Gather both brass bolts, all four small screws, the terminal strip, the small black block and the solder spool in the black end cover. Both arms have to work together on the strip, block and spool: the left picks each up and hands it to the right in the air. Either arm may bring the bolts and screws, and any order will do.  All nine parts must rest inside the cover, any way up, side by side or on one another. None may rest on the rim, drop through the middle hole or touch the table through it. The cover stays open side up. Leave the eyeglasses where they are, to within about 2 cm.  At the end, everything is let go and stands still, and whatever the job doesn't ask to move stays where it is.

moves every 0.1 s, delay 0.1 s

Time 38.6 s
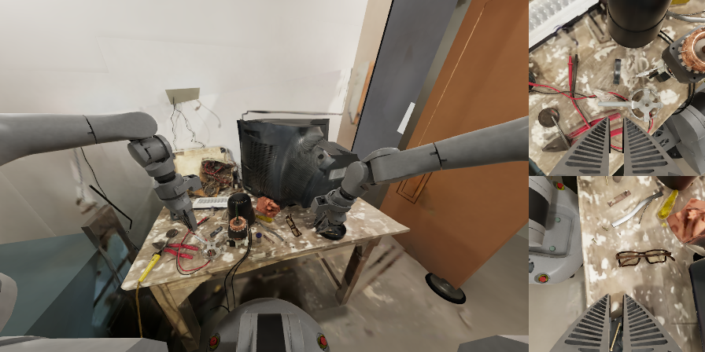C526 R555629375480595523481473594018e620510296 L427616364510599510584497447019e389501291 E500527

R462508485493473489500
R463509485492473489500
R465510488492474490500
R467512490492474490500e457509532
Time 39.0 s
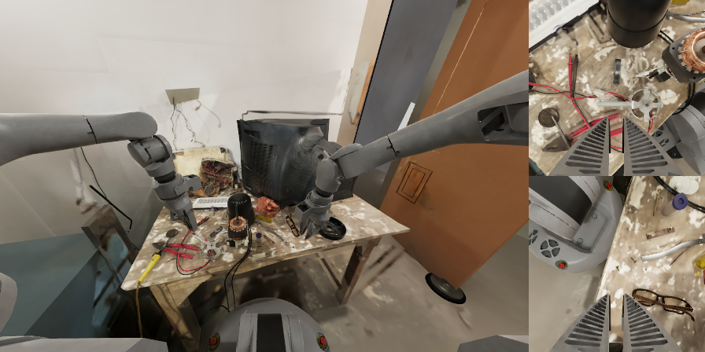C526 R541631368489599507445488583018e606506310 L427616364510599510584497447019e389501291 E500527

R475515492494480492500
R483519493495486494500
R491517497497492497500
R495514499499495499500
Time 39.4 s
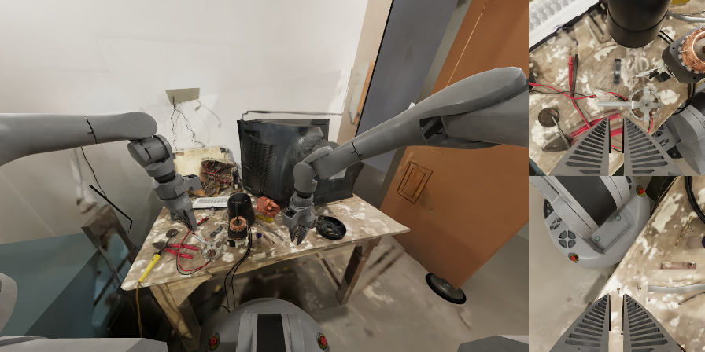C526 R533637365499600497426501567018e594510319 L427616364510599510584497447019e389501291 E500527

R498508500
R498503501
R499501502
hold
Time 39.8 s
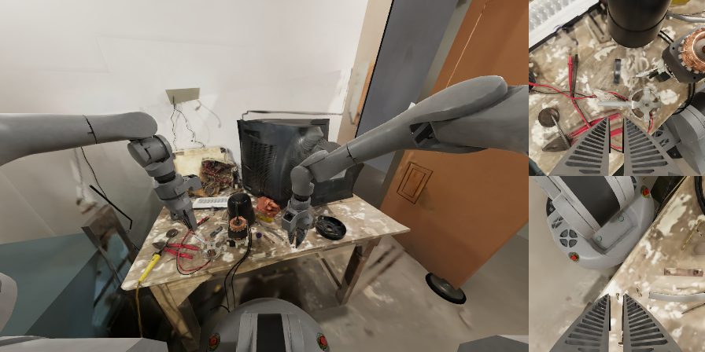C526 R532640364499600496424502565018e592512320 L427616364510599510584497447019e389501291 E500527

hold
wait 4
R499505500
R499510499
R499510498
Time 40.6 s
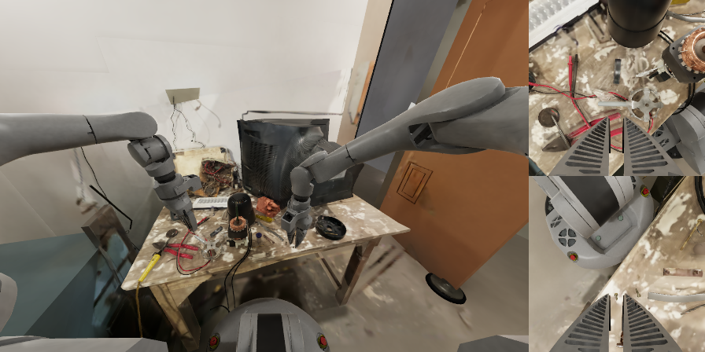C526 R531641365499600497424502564018e592512320 L427616364510599510584497447019e389501291 E500527

R501508499
R502506500
R502504501
R502502501500501500495
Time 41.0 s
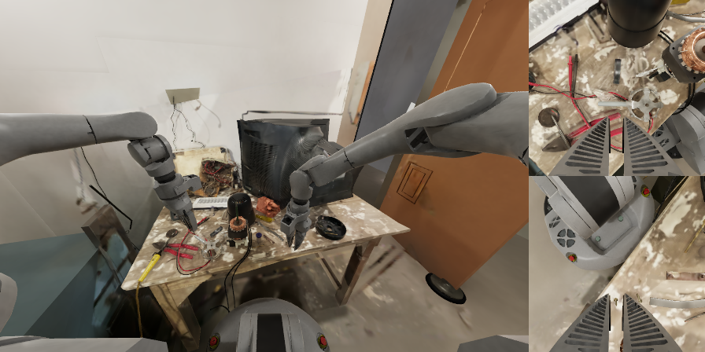C526 R531644364499600496423502564018e591514321 L427616364510599510584497447019e389501291 E500527

R502501500500501500495
R502501500500501499493
R502501500500501499495
R501501499500500500495
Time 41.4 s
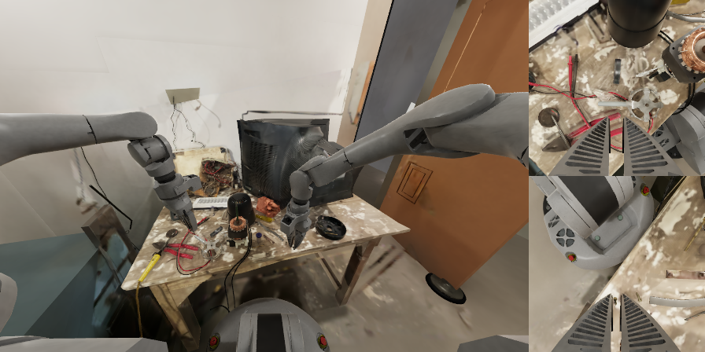C526 R531644365499600497424501565009e591514321 L427616364510599510584497447019e389501291 E500527

R501500499500500500495
R501500499500500500495
hold
hold
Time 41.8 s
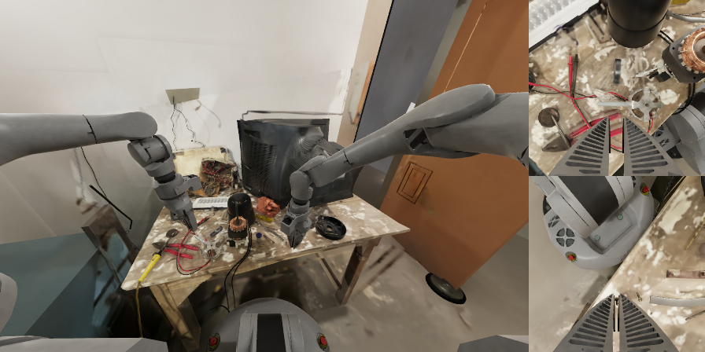C526 R531644365499600497424501565005e592514320 L427616364510599510584497447019e389501291 E500527

R502489500500500500507
R504478501501500501500
R515474507504501503500
R526476510506502505500
R541476519510502508500
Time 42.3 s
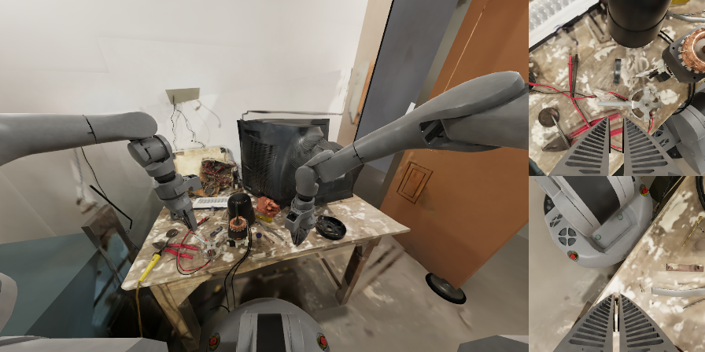C526 R536638365497600499424498566005e598510316 L427616364510599510584497447019e389501291 E500527

R550475524512503510500
R554475526512504511500e555505447
R553475527511503510500e547513448
R547482523507504509500
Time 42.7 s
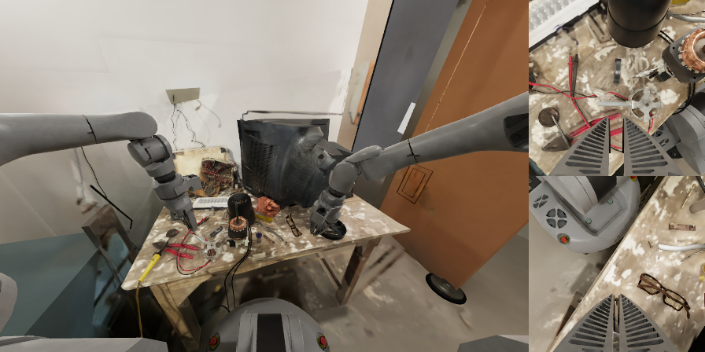C526 R556631373486598514427480566005e616508301 L427616364510599510584497447019e389501291 E500527

R540485524504504507500
R530494521502502504500
R522502517501501503500
R510518512
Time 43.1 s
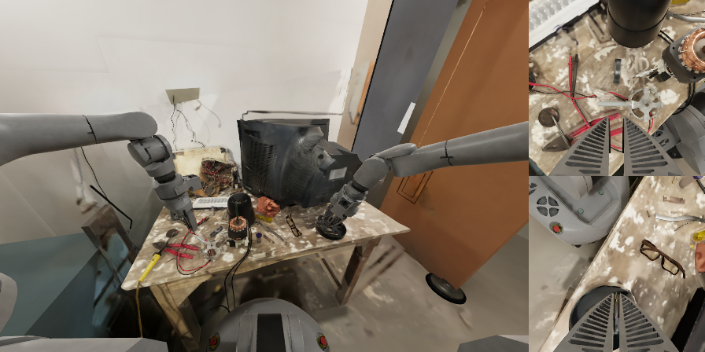C526 R570627382478596519432471568005e623513293 L427616364510599510584497447019e389501291 E500527

R502527510
R497528505500500500500
R496524503
R497516504
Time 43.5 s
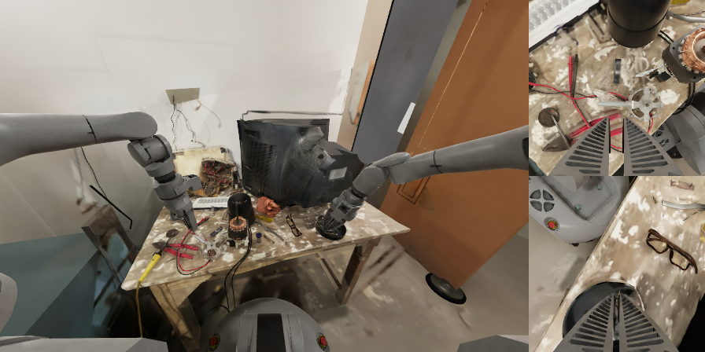C526 R571636385477595519433470568005e621517296 L427616364510599510584497447019e389501291 E500527

R498512504
R499506504e499508502
R500502503e500506500
R502501500
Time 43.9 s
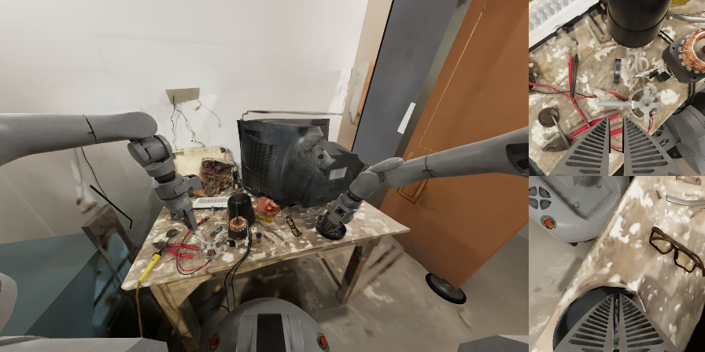C526 R570640386477595519433470568005e620519298 L427616364510599510584497447019e389501291 E500527

hold
R501499501
R501499502
hold
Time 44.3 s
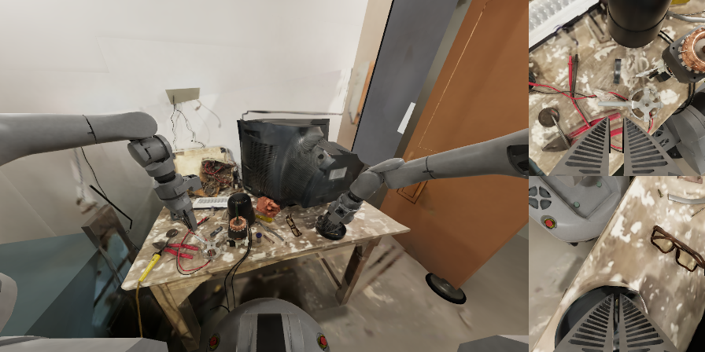C526 R571641386477595519433470568005e620520298 L427616364510599510584497447019e389501291 E500527

hold
R500499501500500501514
R500500500500500501510
R499500499500500500505
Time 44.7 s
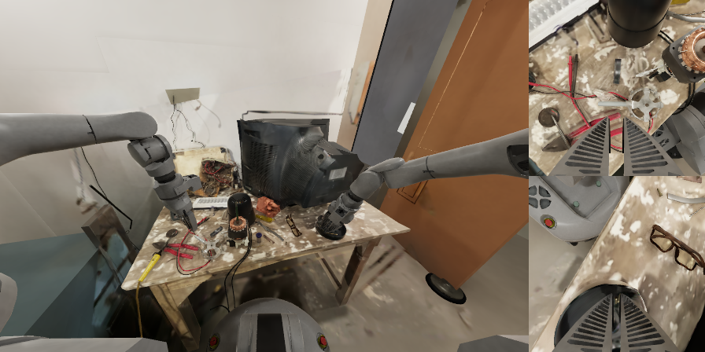C526 R571640386477595519433470568012e620520298 L427616364510599510584497447019e389501291 E500527

hold
hold
hold
R502487498
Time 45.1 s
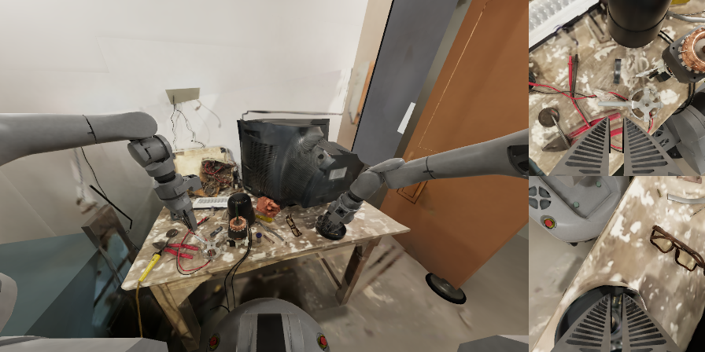C526 R571640386477595519433470568015e621520297 L427616364510599510584497447019e389501291 E500527

R504473496
R503465494500498500500
R499464493501497500500
R490473491501495498500
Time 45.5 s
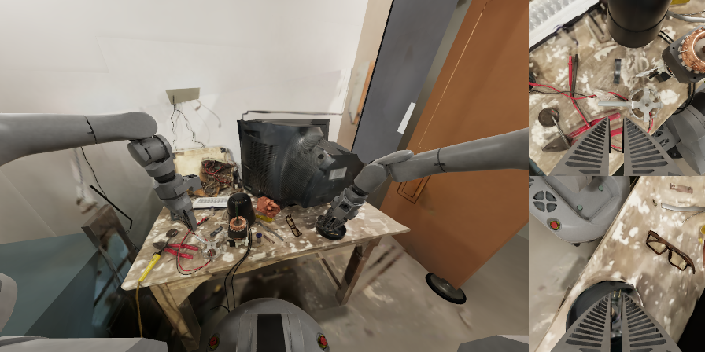C526 R572632383477596518432471567015e622516294 L427616364510599510584497447019e389501291 E500527

R482481490502492497500
R469492487501488495500
R458499484500486494500
R445504483498483492504e477494532
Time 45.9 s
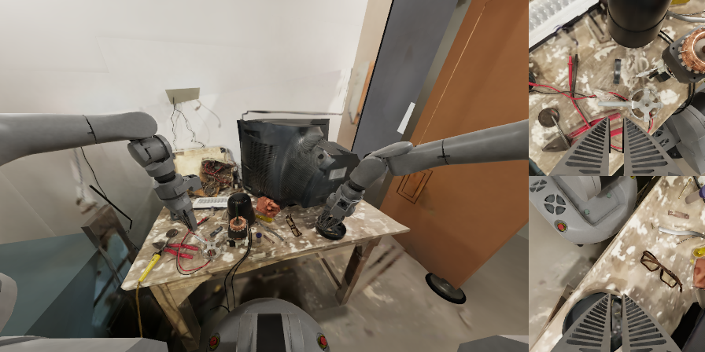C526 R563626378480596517423474558015e621512295 L427616364510599510584497447019e389501291 E500527

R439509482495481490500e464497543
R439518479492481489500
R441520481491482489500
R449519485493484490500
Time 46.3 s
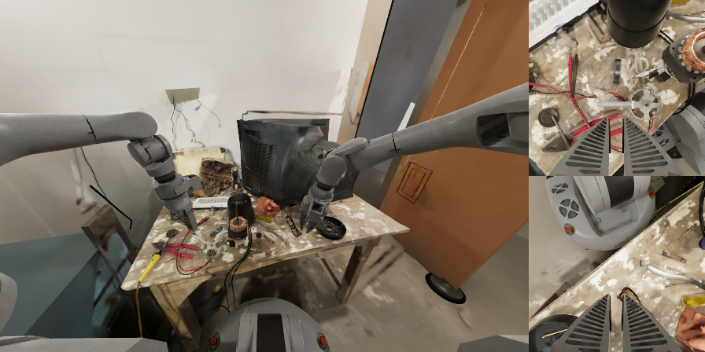C526 R541628373490599507408488538017e608510310 L427616364510599510584497447019e389501291 E500527

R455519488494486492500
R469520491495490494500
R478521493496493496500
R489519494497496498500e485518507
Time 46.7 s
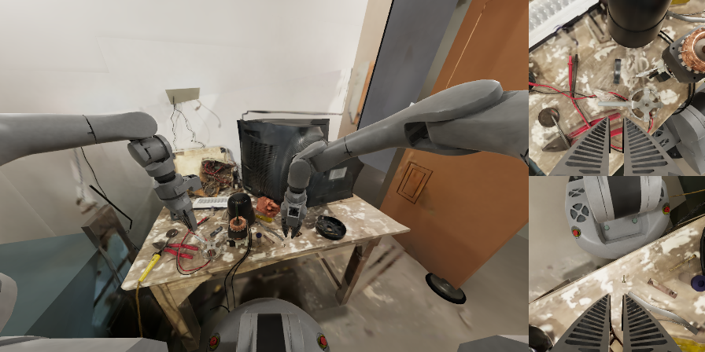C526 R526635370500600500402500522017e590514321 L427616364510599510584497447019e389501291 E500527

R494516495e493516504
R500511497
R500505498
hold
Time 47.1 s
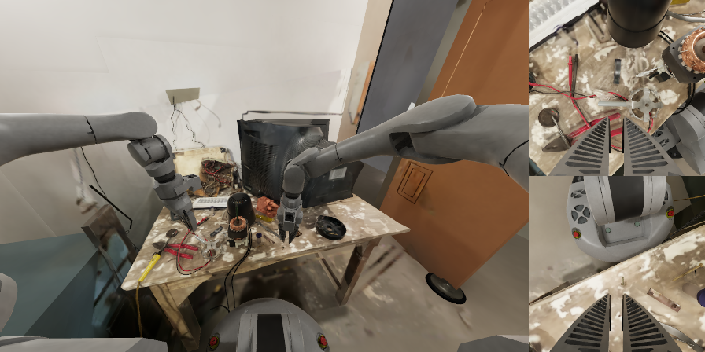C526 R524640368501600498402501520017e587518323 L427616364510599510584497447019e389501291 E500527

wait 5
R495495496
R491490491500499500500
R490492487499498499500
R490496486
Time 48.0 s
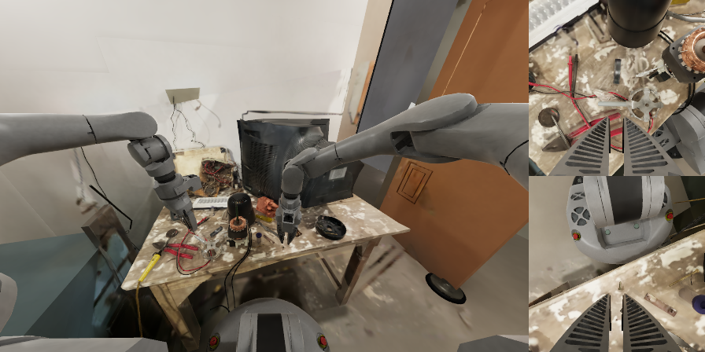C526 R522639366501600497402501518017e586518323 L427616364510599510584497447019e389501291 E500527

R494503491
R497506496
R499505499
R501503499
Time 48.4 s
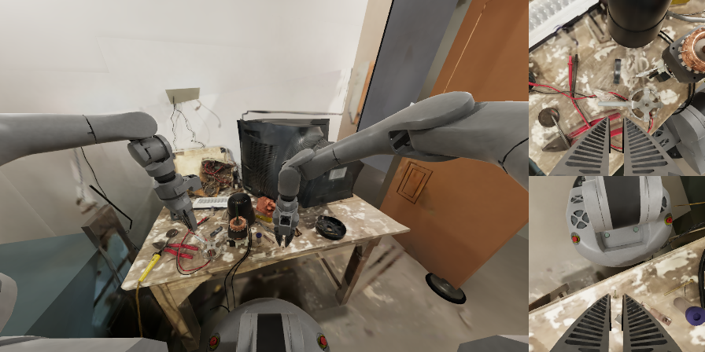C526 R520639363501600497402502517017e585517323 L427616364510599510584497447019e389501291 E500527

R502501500
R502501500
R502501500
R502501500
R502501500
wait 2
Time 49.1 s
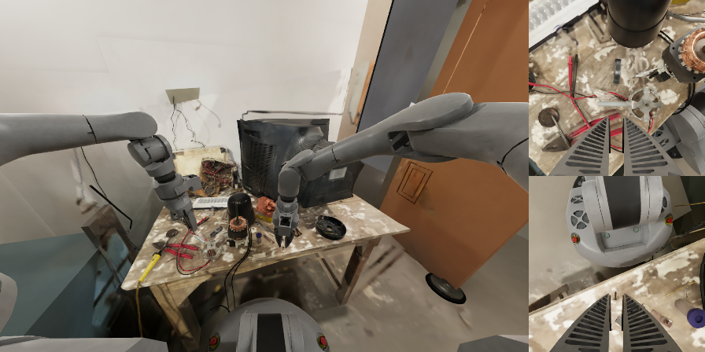C526 R520640363501600497402502518017e585518323 L427616364510599510584497447019e389501291 E500527

hold
R501505501
R502511501
R501511500
R500508499 Le502490499
R500505500 Le503487499
